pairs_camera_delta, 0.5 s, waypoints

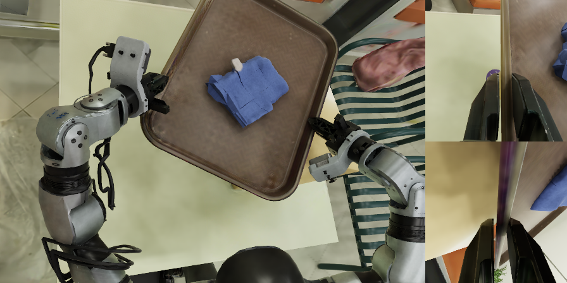R 205 -39 653, -50 -47 73, -53 -50 -69, 9. L -93 -114 585, 40 -47 79, 91 30 -28, 10. Camera 870, 35 -28 -89

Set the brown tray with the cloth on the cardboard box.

R: position x=+95 y=+46 z=+7 rotation rx=-2.5 ry=-6.0 rz=+10.1 grip=-9 | L: position x=+99 y=+12 z=+30 rotation rx=-6.9 ry=-2.3 rz=+6.0 grip=-10
